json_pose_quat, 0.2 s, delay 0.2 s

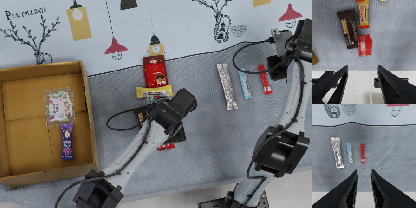R 363 -424 148, 17 0 -99, 0 -100 0, 32. L 242 -58 106, -1 2 -100, 0 -100 -2, 67. Camera 32 3 1419, 23 -4 -97, -19 -98 0
{"right": {"position": [0.363, -0.424, 0.148], "rotation": [0.002, 0.997, 0.000, 0.083], "gripper": 0.032}, "left": {"position": [0.242, -0.058, 0.106], "rotation": [0.008, -1.000, 0.002, 0.007], "gripper": 0.067}}

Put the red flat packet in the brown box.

{"right": {"rotation": [0.002, 0.996, 0.000, 0.084]}, "left": {"position": [0.244, -0.066, 0.089], "rotation": [0.002, -1.000, -0.012, -0.001]}}
